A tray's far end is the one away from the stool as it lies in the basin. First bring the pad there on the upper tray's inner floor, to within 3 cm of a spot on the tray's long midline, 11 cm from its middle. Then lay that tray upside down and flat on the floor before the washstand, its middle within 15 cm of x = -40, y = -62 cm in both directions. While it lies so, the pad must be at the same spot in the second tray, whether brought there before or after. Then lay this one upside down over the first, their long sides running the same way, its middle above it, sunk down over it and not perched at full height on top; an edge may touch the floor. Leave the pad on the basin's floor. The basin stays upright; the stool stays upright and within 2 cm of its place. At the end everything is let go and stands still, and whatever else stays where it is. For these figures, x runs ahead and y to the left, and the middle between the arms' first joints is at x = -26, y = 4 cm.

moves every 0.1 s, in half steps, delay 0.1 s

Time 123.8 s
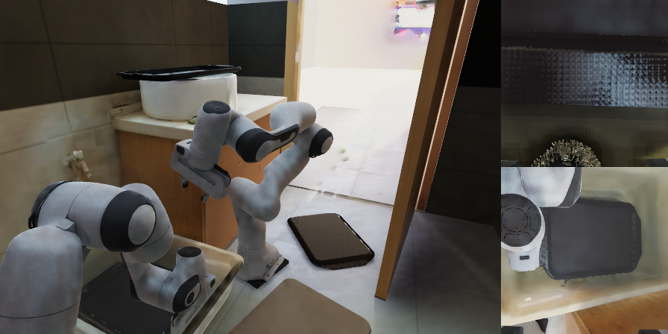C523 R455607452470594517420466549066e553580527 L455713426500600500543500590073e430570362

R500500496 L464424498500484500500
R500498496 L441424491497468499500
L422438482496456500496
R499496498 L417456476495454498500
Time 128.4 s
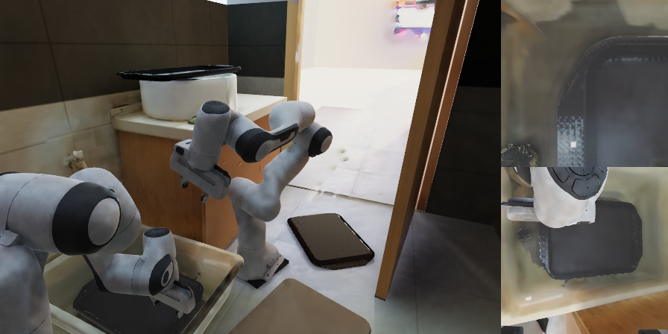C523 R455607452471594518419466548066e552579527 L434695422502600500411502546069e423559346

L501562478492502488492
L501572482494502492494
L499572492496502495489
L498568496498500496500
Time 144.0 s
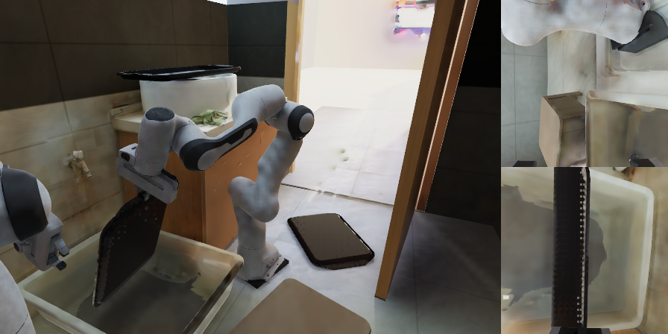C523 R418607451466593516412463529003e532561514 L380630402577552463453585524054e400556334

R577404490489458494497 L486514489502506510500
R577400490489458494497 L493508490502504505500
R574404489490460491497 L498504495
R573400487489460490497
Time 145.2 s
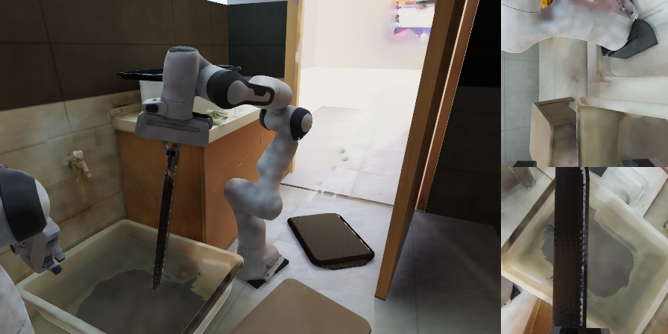C523 R443572453481598500403482482003e531565529 L379631400574556462451583526054e401555333

R560392482499462478497
R558392478501462478497
R555392476501462478497
R557392475501462478497
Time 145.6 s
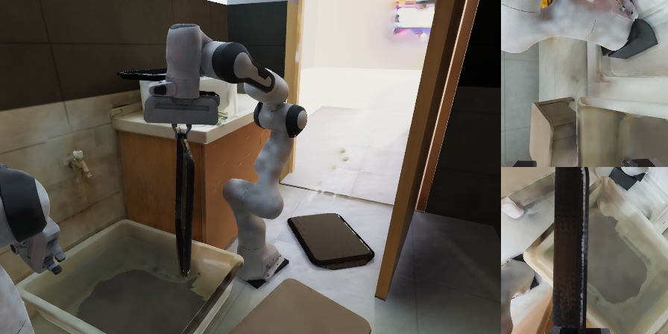C523 R451560453491600501406492466003e525563528 L379631400574556462451583526054e401555333

R559392476501462478497
R559394476502462479497
R566394475504460479497
R569396474504460481497
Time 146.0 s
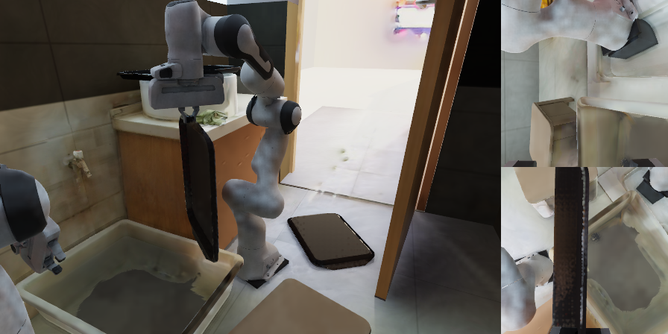C523 R458548452501600504412503452003e518558522 L379631400574556462451583526054e401555333

R571400473504460481497
R576404469503458483497e436470434
R580406464502458486497
R582412463503458488497
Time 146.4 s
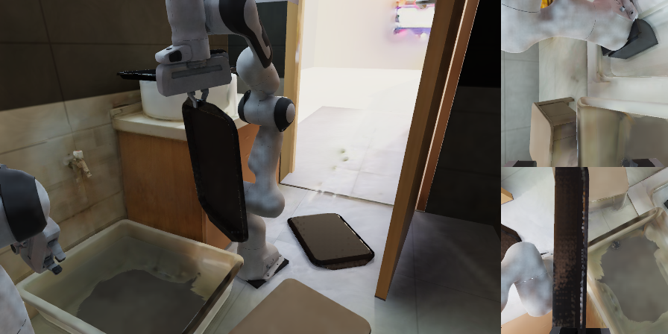C523 R467537450508599510422512439003e511555515 L379631400574556462451583526054e401555333

R590418462502456490497
R594426460502456490497
R596432460501456493497
R599442458499456494497
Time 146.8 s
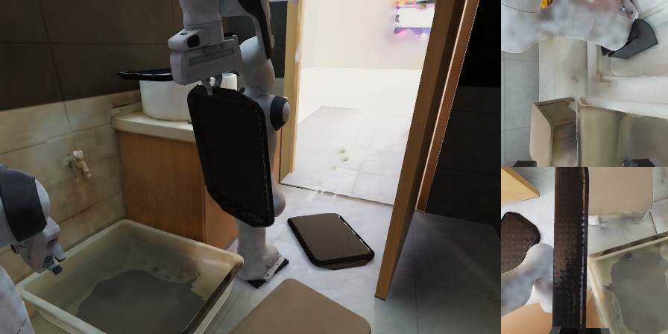C523 R478529445510598515434518427003e506552506 L379631400574556462451583526054e401555333

R602448459498456495497
R602454463498456495497
R606462468497456497497
R610468473497456497497
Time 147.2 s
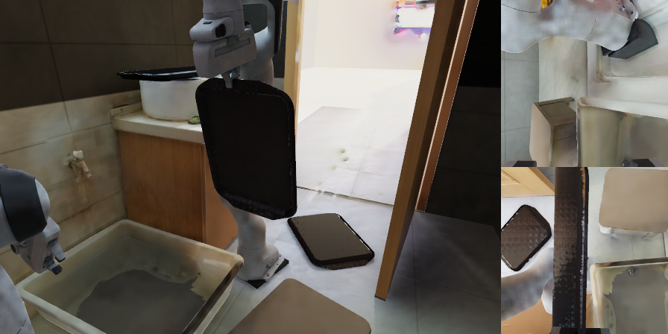C523 R490524439509598519450520416003e504551497 L379631400574556462451583526054e401555333

R611472475497458497497
R615478484497458497497
R616482490497458497497
R614486495497458497497
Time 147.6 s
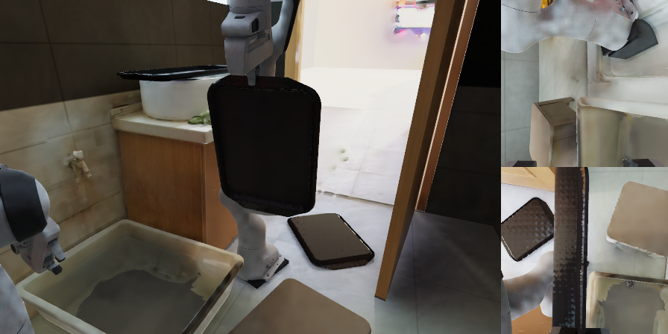C523 R504523435505598520467520408003e504551491 L379632400574556461451583526054e401555333

R617488507498458496497
R618490515498456496497
R615492521500458496497
R612494531500458496497
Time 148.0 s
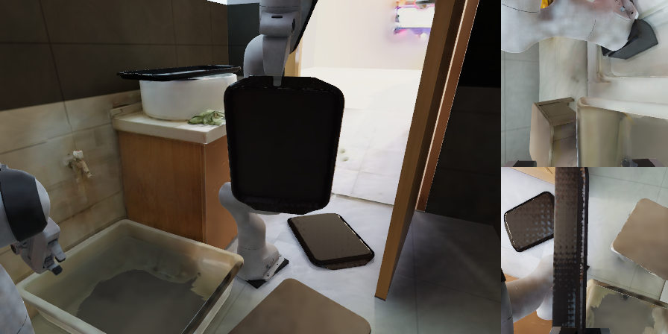C523 R519523434501598521485521403003e506552489 L379632400574556461451583526054e400555333

R612496540502458495497
R609496543504458494497
R609498552505458496497
R607498558505458496497
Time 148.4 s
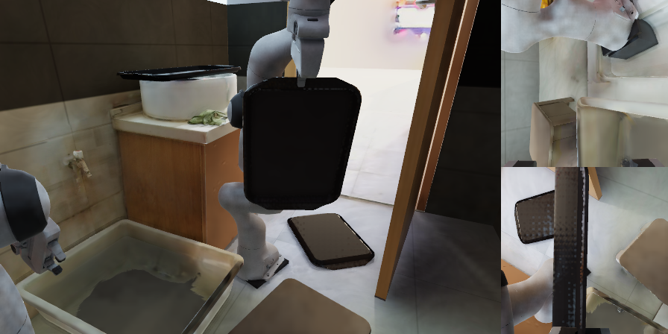C523 R532524437497597522503522403003e508552489 L379632400574556461451583526054e400555333

R599498559505460498497
R577496549505470496497
R565496548505474498497
R554494544505478496497
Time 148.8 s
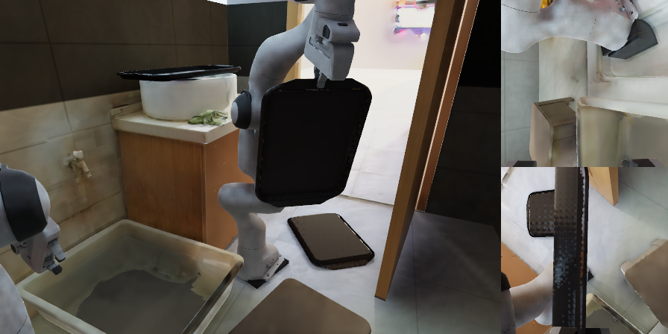C523 R543525443493597524518524405003e510552489 L379632400574556462451583526054e400555333

R552494543505478496497
R550494543505480496497
R545494541503482497497
R539492539503484497497
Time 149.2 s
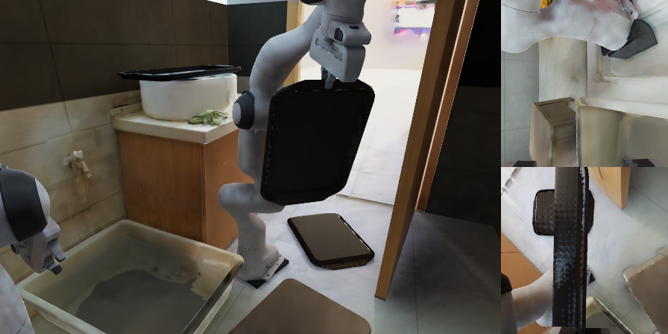C523 R548526445492597525525526407003e511552489 L379632400574556462451583526054e400555333

R536492537503484497497
R534492537503486497497
R533492536503486497497
R533492536503486497497
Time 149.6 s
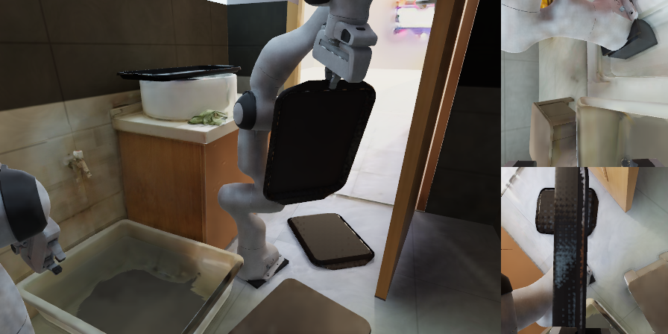C523 R551526447490596525528526408003e511552489 L379632400574556461451583526054e400555333

R527492532503488497497
R524490529503492497497
R520490526503492497497
R518490525503494497497
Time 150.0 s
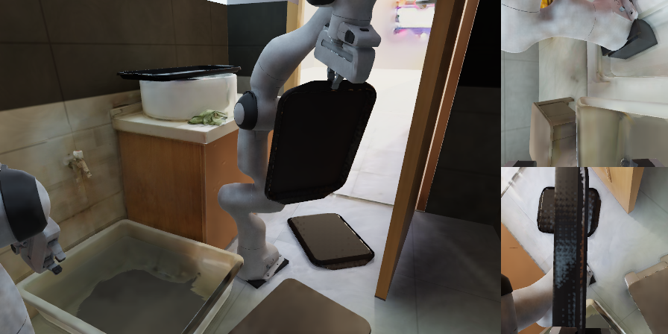C523 R552526448490596525530527408003e512552489 L379632400574556461451583526054e400555333

R518490525503492497497
R518488527503494497497
R515490524501494497497
R509492516
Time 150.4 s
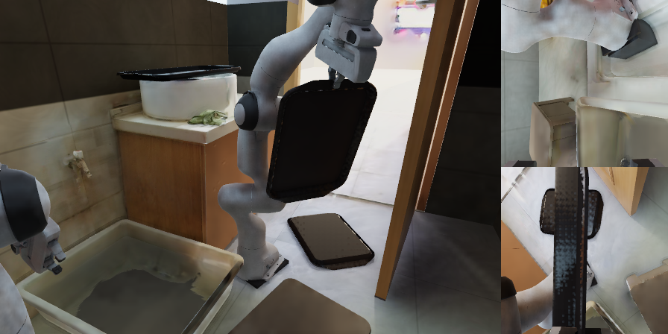C523 R554525451490596526532528409003e512552488 L379632400574556461451583526054e400555333

R502496505
hold
hold
hold
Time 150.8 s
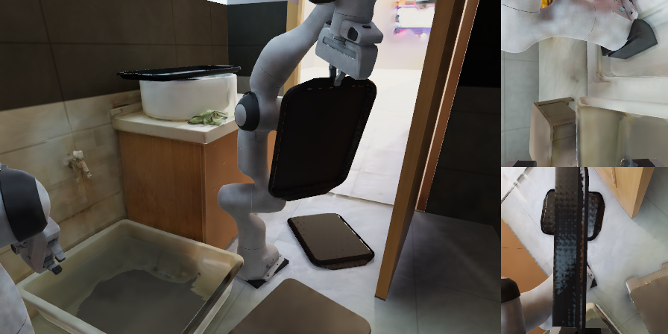C523 R554525451490596525533527410003e512552488 L379632400574556461451583526054e400555333

hold
hold
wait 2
R523504523501490502497
R545508541503480503497
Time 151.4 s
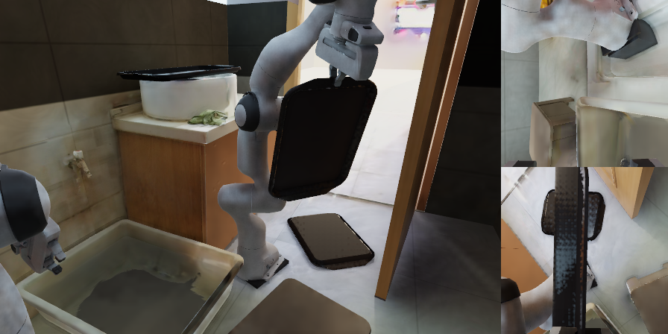C523 R554525451490596526534528410003e513552487 L379632400574556461451583526054e400555333

R563510557505472502497
R569512566506468504497
R567514567506468504497
R565514563506468504497
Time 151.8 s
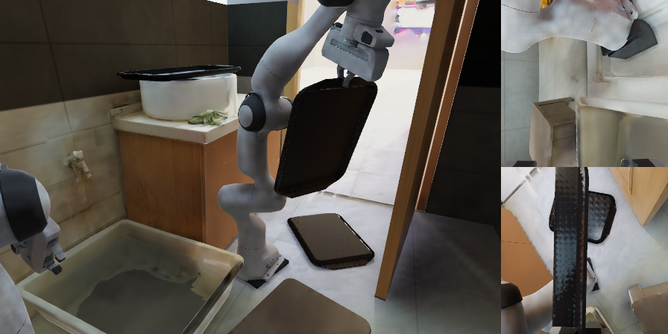C523 R564526462485595526546530417003e515553488 L379632400574556461451583526054e400555333

R563514562508468503497
R562512565507468501497
R561512563507470501497
R558512566506470499497
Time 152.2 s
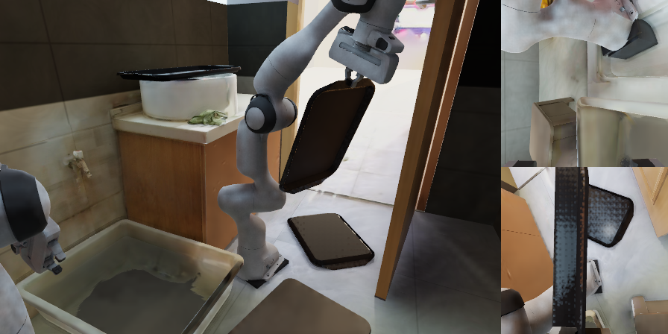C523 R572528473477594526558534426003e517553488 L379632400574556461451583526054e400555333

R560512570506470499497
R558512571504470500497
R553514575504470498497
R550516574502470499497
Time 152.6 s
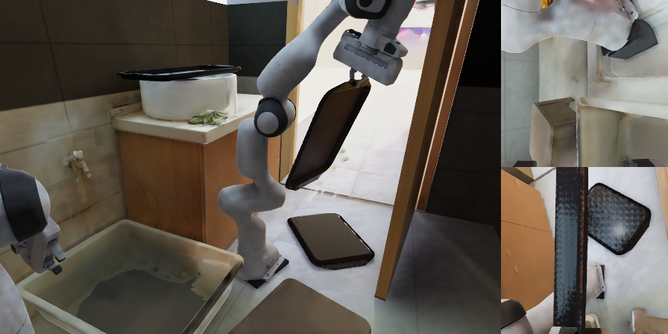C523 R579530486472593525568538437004e521554487 L379632400574556461451583526054e400555333

R549516570499472498497
R544518575497470499497
R540518581499470498497
R538518581499470498497
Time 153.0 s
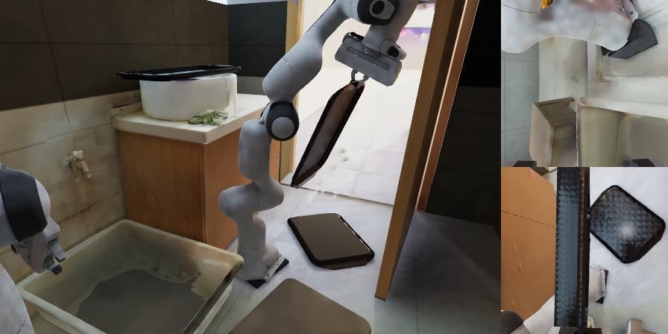C523 R583532498467592522576539449004e525555487 L379632400574556461451583526054e400555333

R533520584498470496497
R529520585498468496497
R526520587498468496497
R520522590498466495497
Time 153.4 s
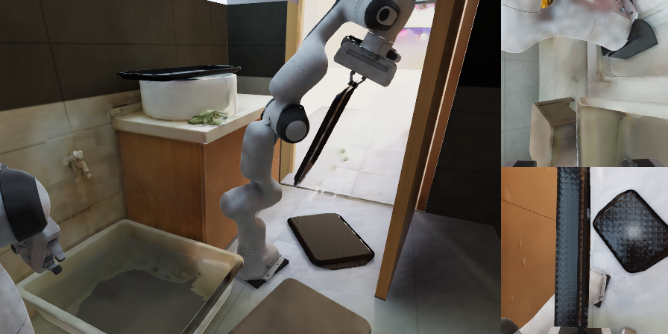C523 R586534511463591517583540462004e529556489 L379632400574556461451583526054e400555333

R515524594498464495497
R513524588498466495497
R508526591498462495497
R504530592496458495497
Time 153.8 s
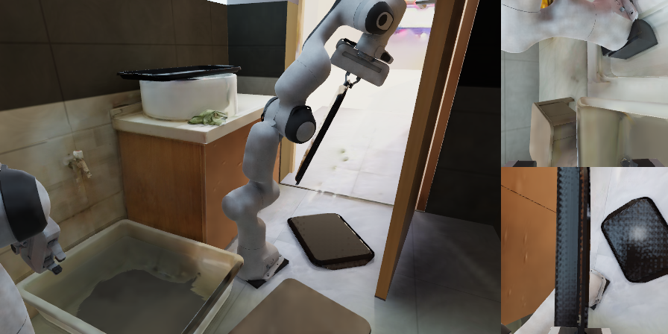C523 R585536526461592510589540480004e532557493 L379632400574556461451583526054e400555333

R505528581496462495497
R501530581498456495496
R498530584498452496496
R501526565500460496496
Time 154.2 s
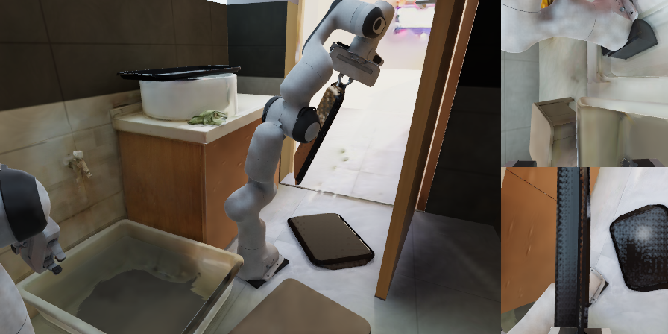C523 R583538537460592503591540495004e533558497 L379632400574556461451583526054e400555333

R495528568498458495496
R490528570499452494496
R486530576499446494496
R480534583498442495496
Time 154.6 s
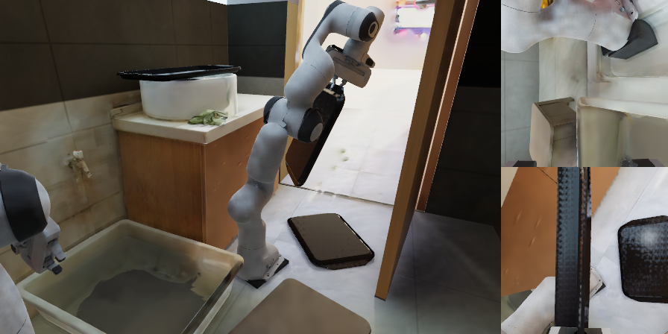C523 R580540546460592495590540515004e535559501 L379632400574556461451583526054e400555333

R478538584498440495496
R478540578498440495496
R479542571498440495496
R481544565497440493496
